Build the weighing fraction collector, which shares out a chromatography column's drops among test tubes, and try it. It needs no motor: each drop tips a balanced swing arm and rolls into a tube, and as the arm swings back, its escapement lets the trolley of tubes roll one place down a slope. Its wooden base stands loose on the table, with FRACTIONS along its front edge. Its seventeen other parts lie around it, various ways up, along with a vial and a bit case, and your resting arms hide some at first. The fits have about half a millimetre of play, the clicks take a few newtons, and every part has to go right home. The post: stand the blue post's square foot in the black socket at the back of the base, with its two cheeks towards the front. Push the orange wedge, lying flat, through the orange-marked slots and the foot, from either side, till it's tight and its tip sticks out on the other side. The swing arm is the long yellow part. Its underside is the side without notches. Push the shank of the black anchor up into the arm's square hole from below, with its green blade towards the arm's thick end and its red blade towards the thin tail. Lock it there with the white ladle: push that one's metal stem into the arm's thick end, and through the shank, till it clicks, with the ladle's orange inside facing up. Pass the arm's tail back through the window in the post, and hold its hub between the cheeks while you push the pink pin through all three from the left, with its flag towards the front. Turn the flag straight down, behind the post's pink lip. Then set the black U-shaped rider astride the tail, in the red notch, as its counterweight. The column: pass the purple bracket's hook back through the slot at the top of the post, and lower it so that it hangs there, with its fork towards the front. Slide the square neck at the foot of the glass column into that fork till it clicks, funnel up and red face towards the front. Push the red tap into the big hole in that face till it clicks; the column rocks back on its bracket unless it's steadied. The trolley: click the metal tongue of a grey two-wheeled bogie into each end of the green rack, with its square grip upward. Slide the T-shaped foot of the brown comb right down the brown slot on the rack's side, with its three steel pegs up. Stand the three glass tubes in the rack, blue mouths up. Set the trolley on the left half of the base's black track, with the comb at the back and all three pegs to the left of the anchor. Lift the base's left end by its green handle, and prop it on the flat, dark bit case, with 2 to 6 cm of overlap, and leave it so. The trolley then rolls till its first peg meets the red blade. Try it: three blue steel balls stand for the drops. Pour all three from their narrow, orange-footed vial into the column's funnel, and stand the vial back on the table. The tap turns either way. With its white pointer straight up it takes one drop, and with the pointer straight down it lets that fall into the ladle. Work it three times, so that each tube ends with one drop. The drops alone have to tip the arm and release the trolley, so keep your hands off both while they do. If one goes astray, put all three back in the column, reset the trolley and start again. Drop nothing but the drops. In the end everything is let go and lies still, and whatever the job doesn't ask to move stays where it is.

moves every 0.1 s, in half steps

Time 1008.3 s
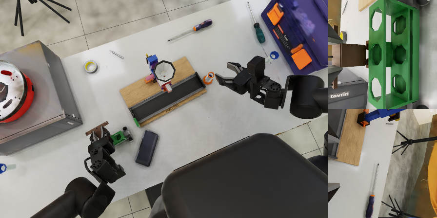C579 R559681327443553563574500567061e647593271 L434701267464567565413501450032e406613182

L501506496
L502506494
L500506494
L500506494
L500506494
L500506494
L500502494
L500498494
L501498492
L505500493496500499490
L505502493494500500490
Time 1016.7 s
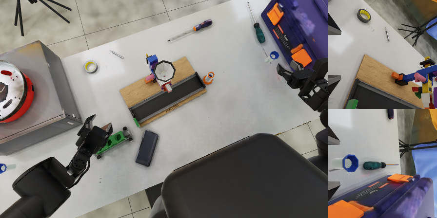C579 R637700342480549585597500523056e647600269 L442684277512564576584534458060e402593179

L494492517507460452500
L497494514506466455500
L498494512506468460500
L497498508505476470500
L499502502503484480500
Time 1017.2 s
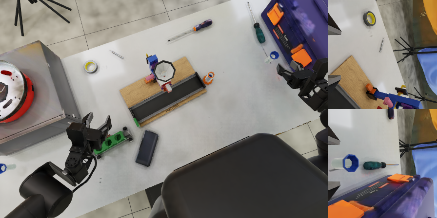C579 R637701342480550585597500523056e647600269 L441682281512554583599502485060e403596179

L500502500502492490500
L501504498
L499504497
L501504498
L501504498
L501504498
L501504498
L501504498
L499502497
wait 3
R497508514
R495514526
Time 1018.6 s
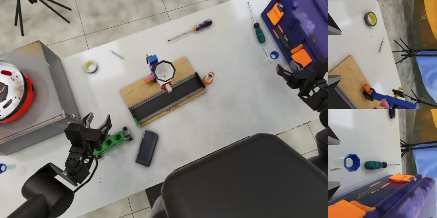C579 R637702343480550584597500523056e646602270 L441682281511553584599499487060e403597179

R489518541
R488522551
R486522550
R488516545
R491510535
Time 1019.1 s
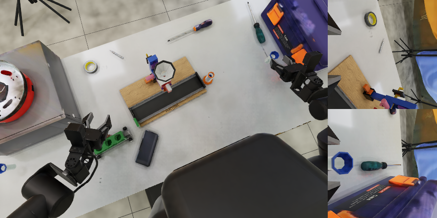C579 R634708352480550584597500523056e643608273 L441682281511554584599499487060e403597179

R492506527
R494504523
R496504522
R497504520
R496504518
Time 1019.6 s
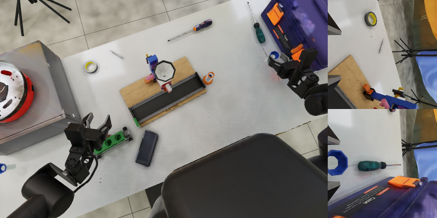C579 R633711356480550584597500523056e641611274 L441682281511554584599499487060e403597179

R494502517
R496502518
R496502518
R498500512500500500460
R497496508500500500460
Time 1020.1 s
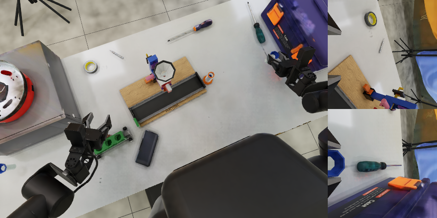C579 R633712359480550584597500523042e639613275 L441682281511554584599499487060e403597179

R500494506502500501460
R500494504502500501461
R500494504502500501461
R500496504500500500461
R501498503
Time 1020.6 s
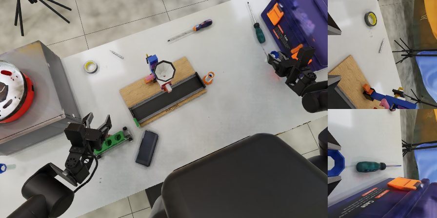C579 R632712359479550584597500524040e639613275 L441682281511554584599499487060e403597179

R500496504
R500494504
R500494504
R500494504
R500494504
R500494504
R500496504
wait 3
R499486502 L477500481499492502500
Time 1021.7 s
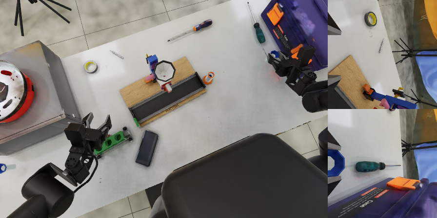C579 R632711359480550584597500524040e639613275 L441682281511554584599499487060e403597179

R500474500 L452498463499484502500
R495430490504496500490 L431498449500476500500
R487396478506492500490 L421498443500472500500
R470394459512482502490 L435502451497478501500
R447410440518472502490 L456500464499486502500
